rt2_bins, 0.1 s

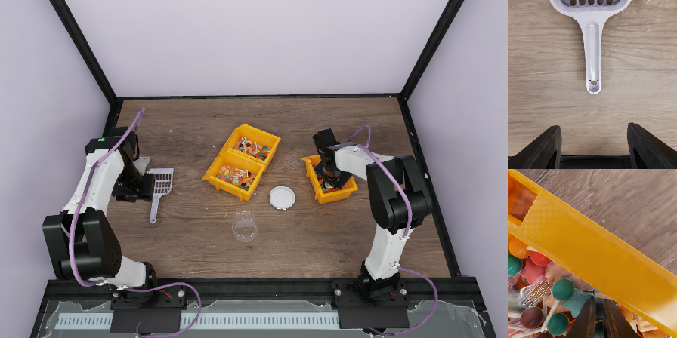R 362 -253 26, 26 -23 -94, -70 -72 -2, 5. L 240 332 135, -2 0 -100, 0 -100 0, 45. Camera -167 4 965, 52 1 -86, -1 -100 -1

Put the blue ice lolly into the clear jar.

0 126 129 134 128 128 128 255 128 128 128 128 128 128 124
